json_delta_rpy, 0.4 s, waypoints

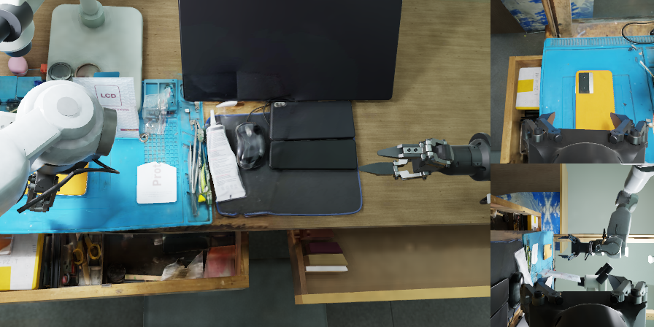R 356 -121 188, 1 100 -7, -3 7 100, 88. L 364 415 67, 2 38 -93, 100 -4 0, 86. Camera 143 189 846, 30 -15 -94, -5 -99 14

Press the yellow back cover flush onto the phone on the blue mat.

{"right": {"position": {"x": 0.0, "y": 0.0, "z": -0.1}, "rotation": {"roll": -0.1, "pitch": 0.1, "yaw": 0.1}, "grip": 1.00}, "left": {"position": {"x": -3.3, "y": -0.8, "z": 2.4}, "rotation": {"roll": 0.1, "pitch": 0.0, "yaw": -0.2}, "grip": 1.00}}
